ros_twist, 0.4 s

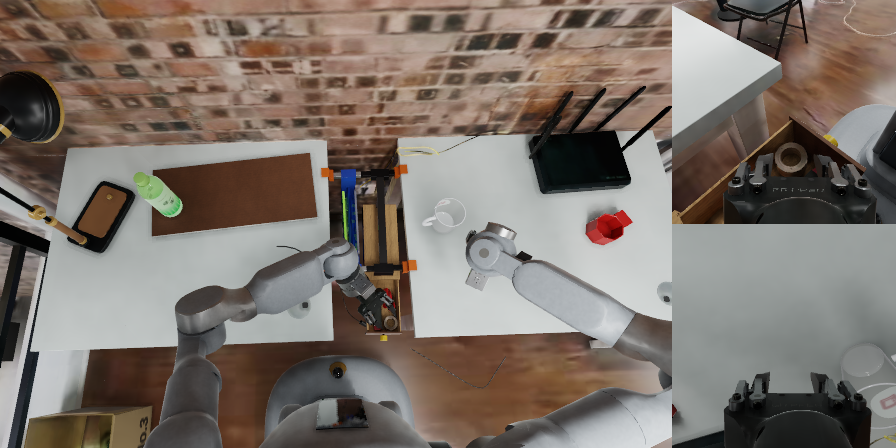R 448 -403 90, 33 -30 -89, 48 87 -11, 50. L 261 -153 -80, -48 -50 -72, -67 74 -7, 50. Camera 168 5 1148, 31 -1 -95, -4 -100 0

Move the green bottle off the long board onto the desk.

right_twist: {linear: {x: 0.000, y: 0.000, z: 0.000}, angular: {x: 0.00, y: 0.00, z: 0.00}}
right_gripper: {position: 0.050}
left_twist: {linear: {x: 0.000, y: 0.001, z: 0.087}, angular: {x: 0.00, y: 0.00, z: 0.00}}
left_gripper: {position: 0.050}
